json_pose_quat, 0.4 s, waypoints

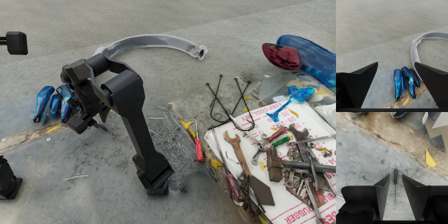R 229 -17 24, -2 -3 -100, 79 -61 0, 28. L 353 229 268, 74 0 -67, -1 -100 -1, 86. Camera -243 -249 674, 62 -3 -78, -3 -100 1
{"right": {"position": [0.229, -0.017, 0.024], "rotation": [0.007, 0.898, 0.440, -0.015], "gripper": 0.028}, "left": {"position": [0.353, 0.229, 0.268], "rotation": [0.004, -0.915, 0.008, -0.404], "gripper": 0.086}}

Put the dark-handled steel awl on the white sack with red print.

{"right": {"position": [0.222, -0.027, 0.016], "rotation": [0.007, 0.896, 0.444, -0.014], "gripper": 0.032}}
